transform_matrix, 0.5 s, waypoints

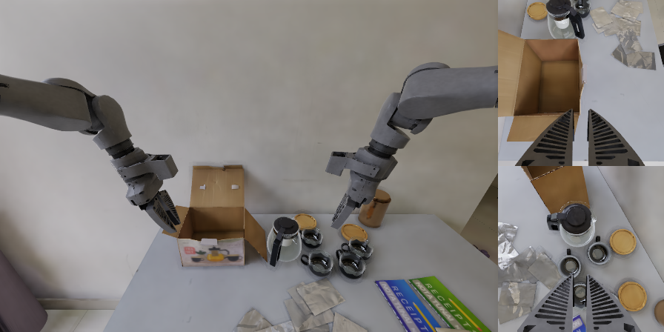R 344 -236 182, 9 19 -98, 90 -44 0, 21. L 327 244 185, 0 -33 -94, -100 1 0, 24. Base. Camera -117 25 600, 89 0 -45, 0 -100 0
right matrix: 0.432 0.898 0.091 0.344 0.876 -0.441 0.193 -0.236 0.213 -0.004 -0.977 0.182; gripper: 0.021
left matrix: -0.010 -1.000 -0.004 0.327 -0.943 0.011 -0.333 0.244 0.333 0.001 -0.943 0.185; gripper: 0.024
base: 0.000 0.000 0.000

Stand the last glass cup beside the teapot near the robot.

right matrix: 0.430 0.897 0.103 0.345 0.876 -0.442 0.192 -0.237 0.217 0.008 -0.976 0.185; gripper: 0.022
left matrix: -0.010 -1.000 -0.004 0.327 -0.943 0.011 -0.333 0.242 0.333 0.001 -0.943 0.186; gripper: 0.026
base: -0.001 0.000 0.000
